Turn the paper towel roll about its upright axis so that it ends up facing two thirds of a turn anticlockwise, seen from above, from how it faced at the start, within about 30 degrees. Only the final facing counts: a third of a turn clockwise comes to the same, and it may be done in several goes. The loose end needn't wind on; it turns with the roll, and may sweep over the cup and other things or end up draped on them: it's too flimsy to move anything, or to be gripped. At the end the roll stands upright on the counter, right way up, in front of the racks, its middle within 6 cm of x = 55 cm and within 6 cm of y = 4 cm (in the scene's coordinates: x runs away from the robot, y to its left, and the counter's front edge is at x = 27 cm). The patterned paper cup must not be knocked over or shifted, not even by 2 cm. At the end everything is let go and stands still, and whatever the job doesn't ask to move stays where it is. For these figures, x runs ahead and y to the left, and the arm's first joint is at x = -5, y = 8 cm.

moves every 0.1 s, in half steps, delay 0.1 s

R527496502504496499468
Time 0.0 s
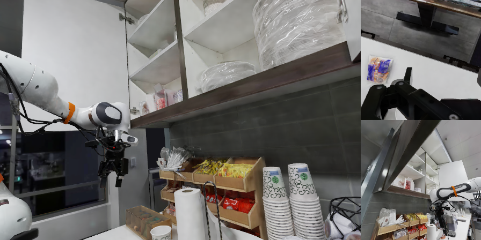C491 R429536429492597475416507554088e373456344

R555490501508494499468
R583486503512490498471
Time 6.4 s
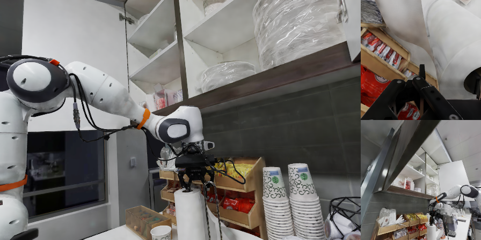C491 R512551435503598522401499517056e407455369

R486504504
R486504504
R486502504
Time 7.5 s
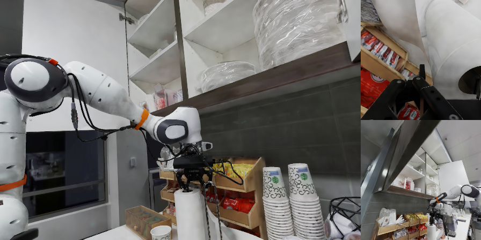C491 R511552436503597522401500516056e406455368

hold
hold
R502500500498500500460
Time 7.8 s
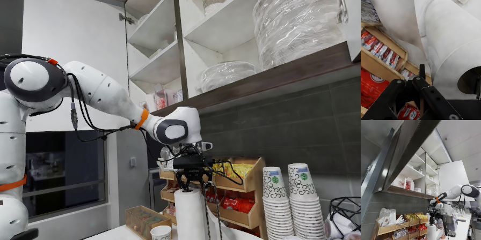C491 R510552436503597522401499516056e406455368

R502500500498500500460
R502498500498500500460
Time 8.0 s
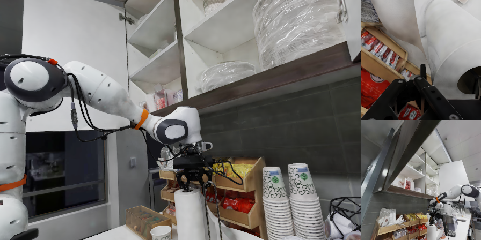C491 R510552436503597522401499516049e406455368

R502498500498500500460
R502498500498500500467
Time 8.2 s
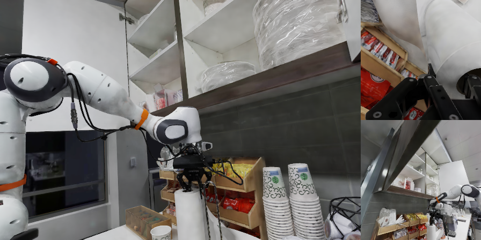C491 R510552436503597523401500516027e406455368

R502498500498500500474
R502486500498500500474
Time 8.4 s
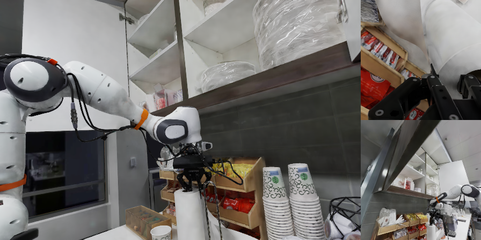C491 R510552436503597523401500516027e406455368

R502474500498500500474
R502454498498508500490
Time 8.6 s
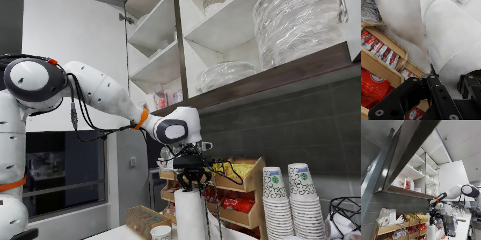C491 R511551436503597523401500516027e406455368

R501436496498514500490
R498436488498530500490
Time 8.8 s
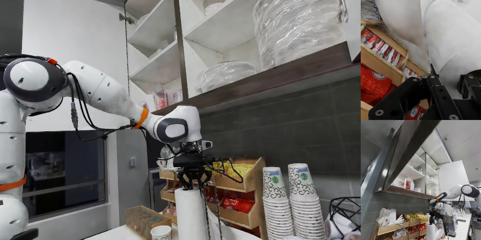C491 R511549437504597523402500517027e406455368

R497442482498542500490
R495458479496550503490
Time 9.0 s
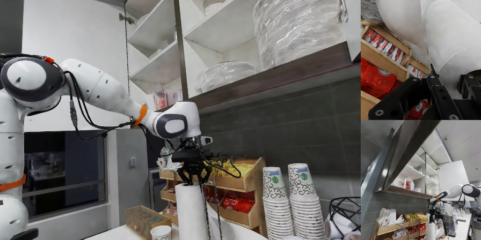C491 R512545437506597523403500524027e405454366

R492472477496552503490
R490486475496554503490
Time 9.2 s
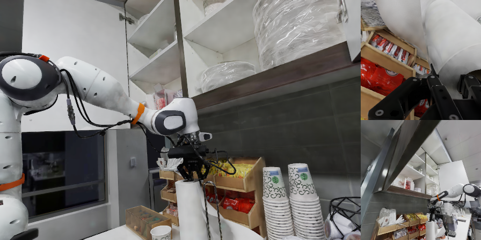C491 R512542436509597522407500536027e403454365

R490494473496556503490
R490496475498558500490
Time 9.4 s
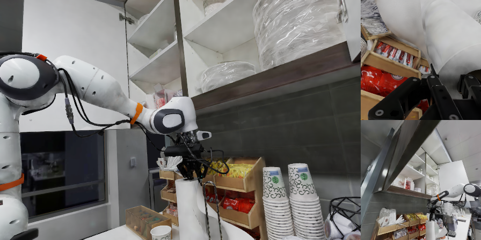C491 R511541435510598519414499551027e402454364

R492496477498558498490
R493494479499558496490
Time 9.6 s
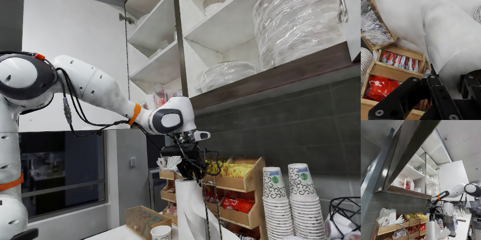C491 R511542434512598517422498563027e401453364

R493494479499556496490
R493494479499556496490
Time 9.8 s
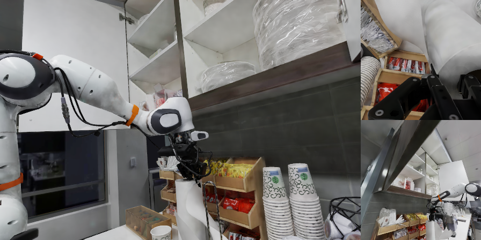C491 R511542433513598516429498571027e400453363

R493494479499558496490
R493494481499558496490
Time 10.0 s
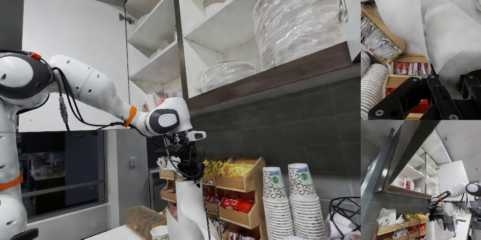C491 R510542433516598513443499582027e399453363

R493494483499558496490
R491494483499558496490
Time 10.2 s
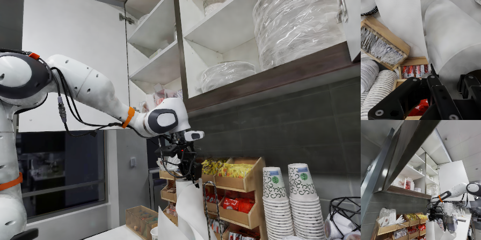C491 R509542432517598511452499588027e398453362

R491494483499558496490
R491494483497556496490
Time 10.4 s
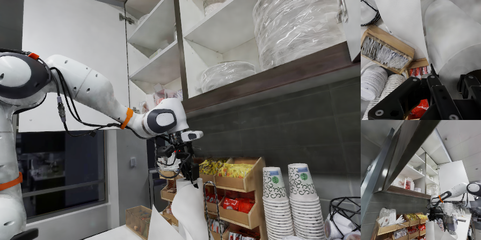C491 R509542432518598508465499594027e398453362

R489494483497556496490
R487494484497558496490
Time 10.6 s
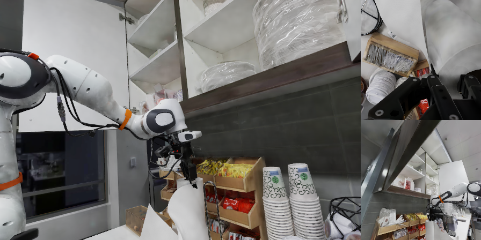C491 R508542432520598506478499598027e397453363

R485494482496558499490
R483494480496558501490
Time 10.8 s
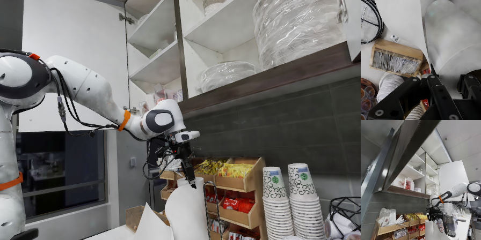C491 R507542432521598503496498600027e397453363

R485492482496558501490
R487490484496558501490
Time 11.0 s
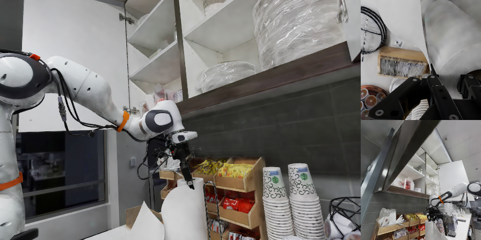C491 R506542432521598500506498600027e397453363

R490488485496558501490
R492488489496558501490
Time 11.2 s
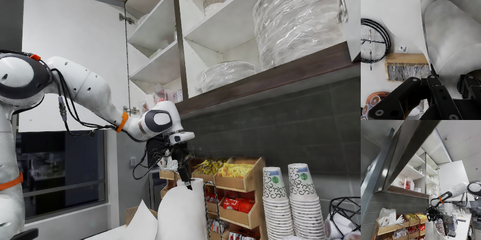C491 R505542432520598498520498598027e396453364

R494488491494558499490
R497490494494556499490
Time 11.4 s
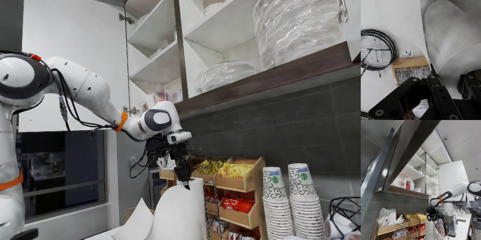C491 R503542432519598495537498593026e396453364

R499492496494554501490
R504494497494546501490
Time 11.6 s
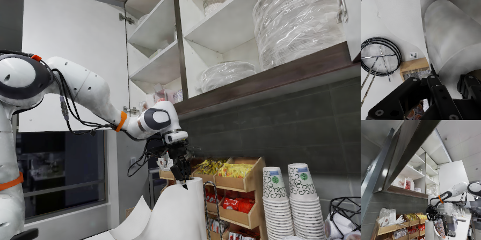C491 R502541432519598493546498589026e396453364

R508496497494540501490
R511496494494528501490
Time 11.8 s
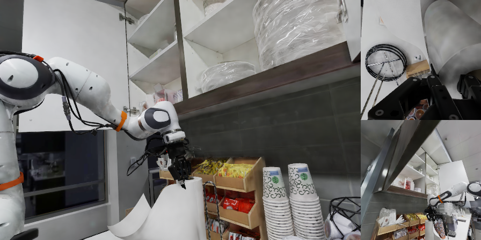C491 R501541433518598491555498583026e397453365

R513496492494518501490
R513496490494510501490
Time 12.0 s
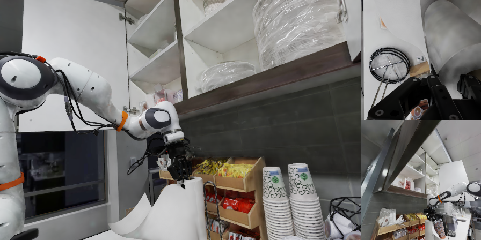C491 R501541433517598490561498579026e398453366

R513496490494506501490
R511494490494506501490
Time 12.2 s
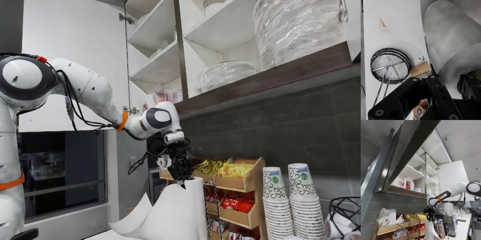C491 R501541433517598489562498579026e398453366

R509496492494504501490
R506498497
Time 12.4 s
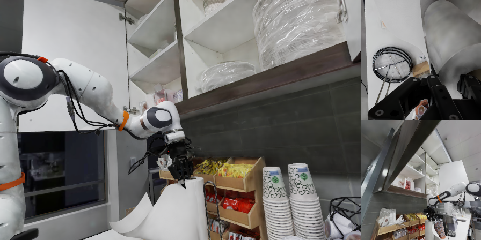C491 R502541432516598488563499578026e398453367

hold
hold
